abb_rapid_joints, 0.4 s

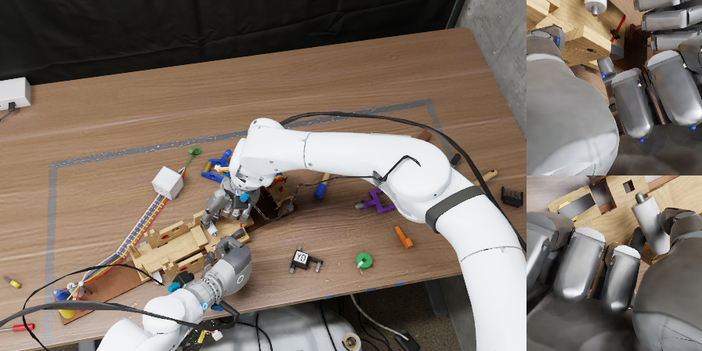R joints 33 -8 -108 -68 93 -56 -5, 490 121 75, -55 54 -64, -42 49 77, 18, tips -59 -150 230, -57 -176 231, -30 -145 134, -9 -147 131, 10 -154 122. L joints 63 59 28 -134 127 -28 -2, 430 102 69, 85 20 -49, 25 -97 4, 37, tips -63 145 225, -63 194 226, -30 153 127, -9 155 123, 10 161 115. Camera 47 80 1131, 46 -9 -88, -19 -98 0
T_ROB_R: MoveAbsJ [32.6,-7.6,-108.3,-68.2,92.6,-56.3,-5.1], vmax, fine, tool0;
T_ROB_R: g_MoveTo 18.1;
T_ROB_R: Set_thumb [-59.3,-149.7,230.2];
T_ROB_R: Set_index [-56.8,-175.8,231.1];
T_ROB_R: Set_middle [-30.0,-144.6,134.2];
T_ROB_R: Set_ring [-9.0,-146.8,130.5];
T_ROB_R: Set_little [10.0,-153.5,122.4];
T_ROB_L: MoveAbsJ [63.2,59.4,28.1,-133.8,127.3,-28.3,-2.5], vmax, fine, tool0;
T_ROB_L: g_MoveTo 37.3;
T_ROB_L: Set_thumb [-63.2,144.7,224.5];
T_ROB_L: Set_index [-63.0,194.4,226.0];
T_ROB_L: Set_middle [-29.8,152.9,127.1];
T_ROB_L: Set_ring [-9.0,154.8,123.4];
T_ROB_L: Set_little [10.4,160.5,115.1];

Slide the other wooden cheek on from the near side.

T_ROB_R: g_MoveTo 0.0;
T_ROB_R: Set_index [-56.7,-175.7,231.0];
T_ROB_L: MoveAbsJ [63.1,59.4,27.9,-133.6,127.2,-28.3,-2.5], vmax, fine, tool0;
T_ROB_L: g_MoveTo 0.0;
T_ROB_L: Set_index [-63.0,194.3,226.0];
T_ROB_L: Set_ring [-9.0,154.7,123.5];
